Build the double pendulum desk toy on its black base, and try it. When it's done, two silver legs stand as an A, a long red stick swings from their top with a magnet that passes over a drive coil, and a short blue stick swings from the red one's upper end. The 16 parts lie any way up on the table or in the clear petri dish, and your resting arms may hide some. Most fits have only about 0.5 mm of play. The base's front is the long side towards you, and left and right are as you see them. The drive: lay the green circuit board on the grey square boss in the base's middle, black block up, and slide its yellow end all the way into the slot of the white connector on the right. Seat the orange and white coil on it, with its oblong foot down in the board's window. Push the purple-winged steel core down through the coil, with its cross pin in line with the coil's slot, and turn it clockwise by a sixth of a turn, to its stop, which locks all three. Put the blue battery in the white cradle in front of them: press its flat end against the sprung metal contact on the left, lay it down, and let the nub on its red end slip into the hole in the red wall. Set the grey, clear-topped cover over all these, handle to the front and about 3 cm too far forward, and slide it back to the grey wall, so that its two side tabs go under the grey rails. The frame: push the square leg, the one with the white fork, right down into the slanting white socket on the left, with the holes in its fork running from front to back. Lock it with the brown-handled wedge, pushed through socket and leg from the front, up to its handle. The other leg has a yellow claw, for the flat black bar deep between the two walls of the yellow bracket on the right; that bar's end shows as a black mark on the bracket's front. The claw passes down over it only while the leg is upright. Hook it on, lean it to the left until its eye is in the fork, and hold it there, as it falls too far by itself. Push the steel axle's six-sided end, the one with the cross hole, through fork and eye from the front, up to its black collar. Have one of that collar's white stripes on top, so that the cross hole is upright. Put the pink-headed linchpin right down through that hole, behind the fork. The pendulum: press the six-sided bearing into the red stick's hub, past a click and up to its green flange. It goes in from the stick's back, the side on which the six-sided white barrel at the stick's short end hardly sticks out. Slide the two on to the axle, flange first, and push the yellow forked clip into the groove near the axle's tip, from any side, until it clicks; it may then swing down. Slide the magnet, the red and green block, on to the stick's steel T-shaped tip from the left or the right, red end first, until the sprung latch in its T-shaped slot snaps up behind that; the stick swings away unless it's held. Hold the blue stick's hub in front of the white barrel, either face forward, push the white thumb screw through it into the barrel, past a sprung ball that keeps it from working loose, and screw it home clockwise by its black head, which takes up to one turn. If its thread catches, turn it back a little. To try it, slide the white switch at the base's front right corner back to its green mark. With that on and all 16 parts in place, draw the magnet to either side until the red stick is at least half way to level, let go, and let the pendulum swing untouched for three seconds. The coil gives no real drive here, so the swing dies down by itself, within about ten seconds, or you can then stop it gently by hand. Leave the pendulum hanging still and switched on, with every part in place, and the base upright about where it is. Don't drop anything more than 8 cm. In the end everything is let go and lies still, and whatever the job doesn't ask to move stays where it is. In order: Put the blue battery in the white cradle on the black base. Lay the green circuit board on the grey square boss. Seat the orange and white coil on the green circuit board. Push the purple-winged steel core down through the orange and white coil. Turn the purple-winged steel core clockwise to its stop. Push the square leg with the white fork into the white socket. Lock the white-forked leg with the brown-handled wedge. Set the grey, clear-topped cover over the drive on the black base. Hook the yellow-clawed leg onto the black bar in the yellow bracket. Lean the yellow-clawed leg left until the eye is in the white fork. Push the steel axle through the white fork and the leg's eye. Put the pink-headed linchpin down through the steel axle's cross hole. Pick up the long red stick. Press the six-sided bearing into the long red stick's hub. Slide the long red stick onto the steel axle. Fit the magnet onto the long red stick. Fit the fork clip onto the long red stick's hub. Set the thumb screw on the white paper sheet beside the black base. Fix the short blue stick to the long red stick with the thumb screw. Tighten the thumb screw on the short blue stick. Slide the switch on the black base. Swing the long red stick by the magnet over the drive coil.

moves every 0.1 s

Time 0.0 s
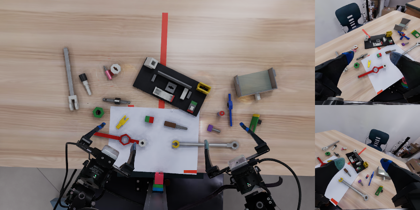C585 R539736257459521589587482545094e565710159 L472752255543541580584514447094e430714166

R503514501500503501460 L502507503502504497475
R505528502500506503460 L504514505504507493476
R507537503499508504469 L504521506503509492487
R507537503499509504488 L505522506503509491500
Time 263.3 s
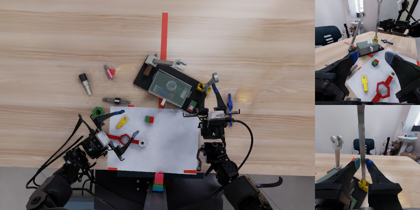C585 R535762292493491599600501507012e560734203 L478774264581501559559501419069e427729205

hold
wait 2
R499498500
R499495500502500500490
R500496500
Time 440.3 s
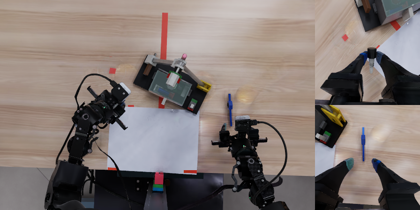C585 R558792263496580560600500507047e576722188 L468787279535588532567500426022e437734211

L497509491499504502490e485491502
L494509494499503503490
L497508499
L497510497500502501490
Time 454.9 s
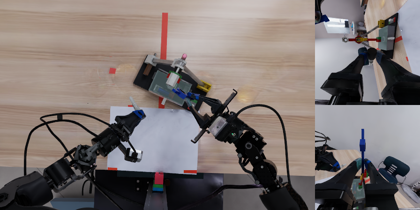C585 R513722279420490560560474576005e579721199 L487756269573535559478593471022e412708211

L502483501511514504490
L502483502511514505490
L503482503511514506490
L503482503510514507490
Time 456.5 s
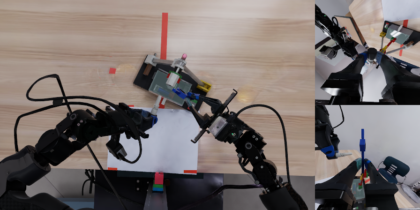C585 R513722279420490560560474576005e579721199 L495731265574566511437564544022e414700226

L508478500507509513490
L506485500505506508490
L505489499504505507490
L504491498503505508490
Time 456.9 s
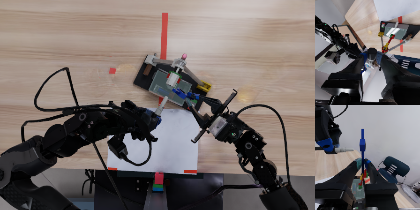C585 R513722279420490560560474576005e579721199 L497725265565575509433551554022e418698233

L505489499504505507490
L503491500503504506490
L503491500503504505490
L503492501503503505490
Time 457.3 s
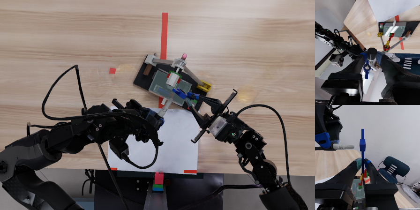C585 R513722279420490560560474576005e579721199 L499722264559581508433543560022e421694238

L503492500502503506490
L503493500502503505490e505484508
L502495502e502488504
L500498502
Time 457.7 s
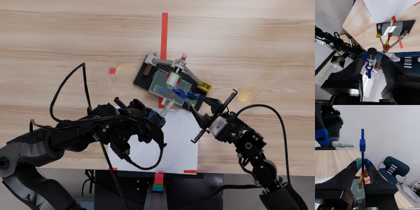C585 R513722279420490560560474576005e579721199 L499721264554584507432538563022e422691241

L501499501
L501498501
L501499501
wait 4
R498500499498499501495
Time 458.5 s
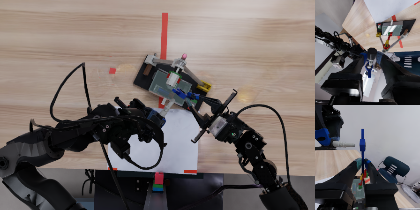C585 R513722279420490560560474576005e579721199 L499721264554584508432538563022e422691241

R496501498497498501495
R494503495496497501495
R493503493496497502495
R492502492498498501495
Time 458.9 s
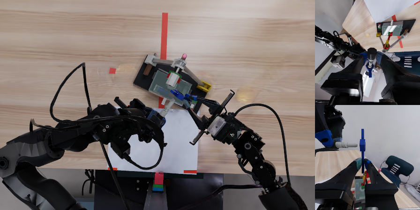C585 R512722278419491558558478578005e578721199 L499720264554584508432538563022e422691241

R493503492
R494504492
R496503495
R496502495
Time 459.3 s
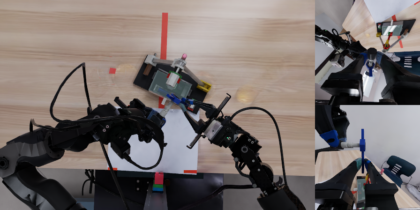C585 R510723276419491558558478579005e578721198 L499720264554584508432538563022e422691241

R496502494
R495503492
R495503492
R496502495
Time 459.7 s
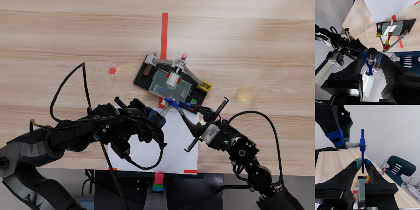C585 R508724273419491558558478579005e578721197 L499720264554584508432538563022e422691241

R498501498
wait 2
R499501500
R499501500
R499500500
hold
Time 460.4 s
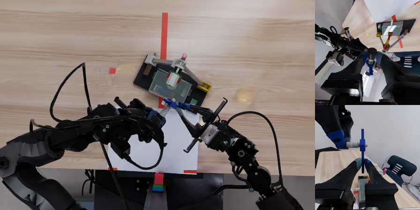C585 R508724273419492557558479579005e578722197 L499720264554584508432538563022e422691241

hold
hold
R498499500
R497499499
R498499498
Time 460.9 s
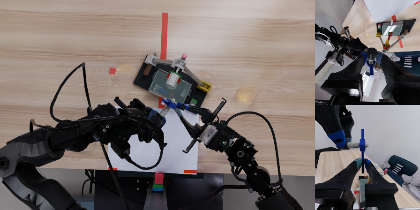C585 R507724273418492557558479579005e578722197 L499720264554584508432538563022e422691241

R498500498
R498500498
R498501497
R498502496
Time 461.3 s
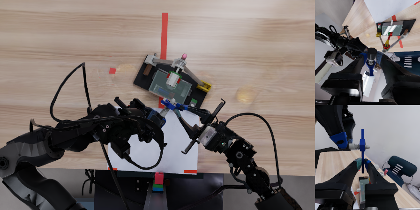C585 R506724272419491558558478579005e578722196 L499720264554584508432538563022e422691241

R497502495
R495503494
R494503492
R494502492
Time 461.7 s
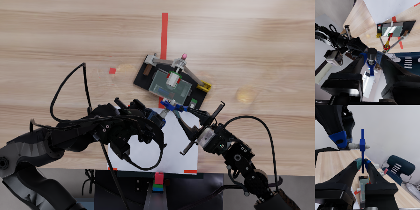C585 R506724272420491560560478577005e577722196 L499721263554584506432538563022e422691241

R500500500500500500495
R500500500 L501499502
L500499502
hold
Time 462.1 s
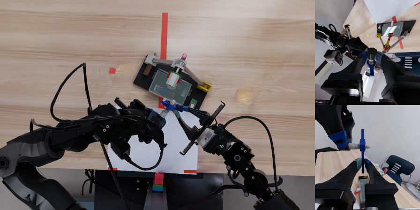C585 R506724272420491560560478577005e577722195 L499721263554584507432538563022e422691241

hold
R501500500
R502500502
R502501502
hold
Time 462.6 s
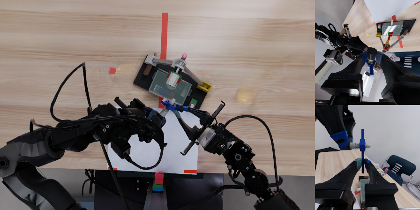C585 R506724272420491559559479578005e577722195 L499721264554584508432538563022e422691241

hold
L500500498
L500500498
L500500498
hold
R500500499
R499501498
R498501497
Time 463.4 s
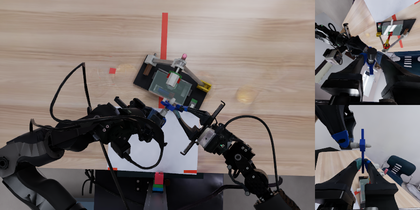C585 R506724272420491559559478578005e577722195 L499720264554584508432538563022e422690241

R497501497
R497502496
R497502495
R497502495
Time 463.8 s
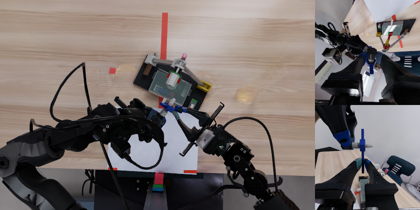C585 R506724271420491559559477577005e577722195 L499720264554584508432538563022e423690241

R497502495
R497502495
R496502495
R495502494
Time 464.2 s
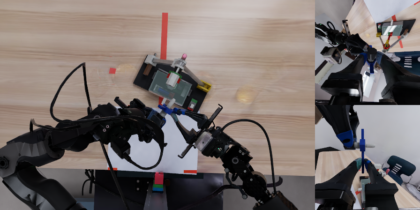C585 R505725269420491559559477577005e577722194 L499720264554584508432538563022e423690241

R496502494
R496502494
R497502495
R498502496
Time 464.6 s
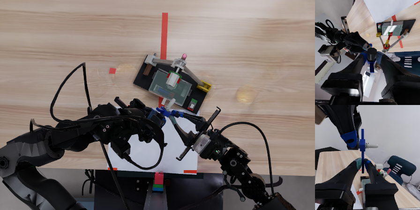C585 R504725268420491559559478577005e577722193 L499720264554584508432538563022e423690241

R498501498
R499502498
R499501498
R499501498
hold
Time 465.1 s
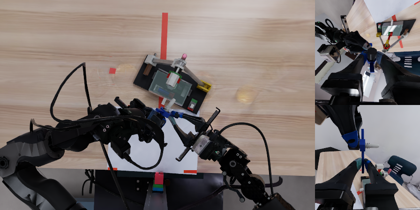C585 R503725268420491559559478577005e577722193 L499720264554584508432538563022e423690241

hold
hold
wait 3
R500501500500500500518
R500501500500500500518
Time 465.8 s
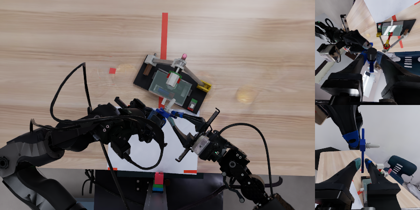C585 R503725267420491559559478578015e577722193 L499720264554584508432538563022e423690241

R500500500500500500513
hold
hold
hold
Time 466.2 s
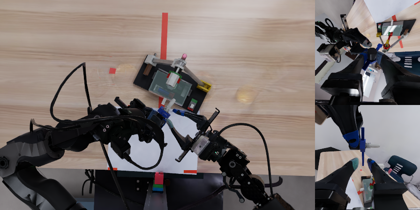C585 R503725267420491559559478578022e577722193 L499720264554584508432538563022e423690241

hold
R510501492
R521502484
R529509486498501501540
